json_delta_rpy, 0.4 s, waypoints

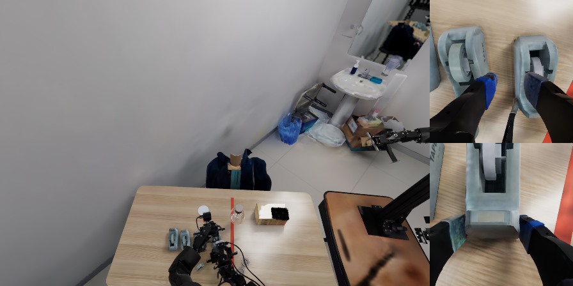R 299 72 26, 73 22 -65, 30 -95 1, 46. L 352 129 90, 25 5 -97, 23 -97 1, 28. Camera -69 66 1278, 68 4 -73, 6 -100 -1

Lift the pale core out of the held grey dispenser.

{"right": {"position": {"x": 1.9, "y": 3.6, "z": 0.6}, "rotation": {"roll": 0.1, "pitch": -0.4, "yaw": 0.4}, "grip": 0.01}, "left": {"position": {"x": -1.8, "y": -22.8, "z": -3.2}, "rotation": {"roll": -0.1, "pitch": 1.5, "yaw": 2.3}, "grip": 0.29}}
